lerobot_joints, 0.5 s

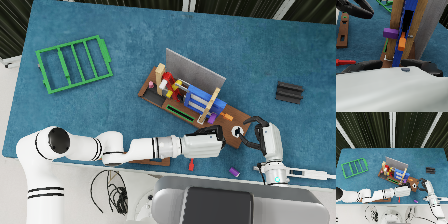R joints 6 -86 20 -106 -73 57 7, 379 -203 146, 29 88 -39, 96 -25 13, 27, tips -9 77 132, -8 127 138, -15 90 84, -33 89 79, -52 94 76. L joints -73 -94 -3 -86 95 53 66, 360 -107 179, 69 -32 -65, -24 -95 22, 20, tips -7 71 134, -5 115 141, 6 84 87, 23 85 82, 42 91 79. Camera 202 15 1118, 21 2 -98, 10 -99 0
{"right_j1.pos": 6.3, "right_j2.pos": -85.6, "right_j3.pos": 20.3, "right_j4.pos": -105.9, "right_j5.pos": -73.2, "right_j6.pos": 56.7, "right_j7.pos": 7.3, "right_grip.pos": 26, "right_thumb_x.pos": -9.1, "right_thumb_y.pos": 76.7, "right_thumb_z.pos": 132.3, "right_index_x.pos": -8.0, "right_index_y.pos": 126.9, "right_index_z.pos": 138.3, "right_middle_x.pos": -14.6, "right_middle_y.pos": 89.6, "right_middle_z.pos": 84.0, "right_ring_x.pos": -32.6, "right_ring_y.pos": 89.0, "right_ring_z.pos": 79.4, "right_little_x.pos": -51.7, "right_little_y.pos": 94.3, "right_little_z.pos": 76.5, "left_j1.pos": -73.3, "left_j2.pos": -93.6, "left_j3.pos": -2.8, "left_j4.pos": -85.8, "left_j5.pos": 94.7, "left_j6.pos": 53.4, "left_j7.pos": 66.0, "left_grip.pos": 20, "left_thumb_x.pos": -7.3, "left_thumb_y.pos": 70.9, "left_thumb_z.pos": 134.2, "left_index_x.pos": -5.0, "left_index_y.pos": 115.2, "left_index_z.pos": 140.7, "left_middle_x.pos": 5.5, "left_middle_y.pos": 83.8, "left_middle_z.pos": 86.6, "left_ring_x.pos": 23.4, "left_ring_y.pos": 85.1, "left_ring_z.pos": 81.9, "left_little_x.pos": 41.8, "left_little_y.pos": 91.1, "left_little_z.pos": 78.9}

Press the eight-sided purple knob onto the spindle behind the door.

{"right_j1.pos": 6.4, "right_j2.pos": -76.9, "right_j3.pos": 14.3, "right_j4.pos": -99.7, "right_j5.pos": -92.6, "right_j6.pos": 56.9, "right_j7.pos": 12.0, "right_grip.pos": 39, "right_thumb_x.pos": -9.1, "right_thumb_y.pos": 75.1, "right_thumb_z.pos": 132.7, "right_index_x.pos": -8.0, "right_index_y.pos": 128.5, "right_index_z.pos": 138.7, "right_middle_x.pos": -14.6, "right_middle_y.pos": 89.6, "right_middle_z.pos": 84.1, "right_ring_x.pos": -32.6, "right_ring_y.pos": 89.0, "right_ring_z.pos": 79.3, "right_little_x.pos": -51.7, "right_little_y.pos": 94.3, "right_little_z.pos": 76.4, "left_j1.pos": -66.8, "left_j2.pos": -97.9, "left_j3.pos": -8.9, "left_j4.pos": -92.6, "left_j5.pos": 86.0, "left_j6.pos": 57.1, "left_j7.pos": 65.4, "left_grip.pos": 26, "left_thumb_x.pos": -7.3, "left_thumb_y.pos": 70.9, "left_thumb_z.pos": 134.2, "left_index_x.pos": -5.0, "left_index_y.pos": 114.8, "left_index_z.pos": 140.5, "left_middle_x.pos": 5.5, "left_middle_y.pos": 83.8, "left_middle_z.pos": 86.6, "left_ring_x.pos": 23.4, "left_ring_y.pos": 85.1, "left_ring_z.pos": 81.9, "left_little_x.pos": 41.8, "left_little_y.pos": 91.1, "left_little_z.pos": 78.9}
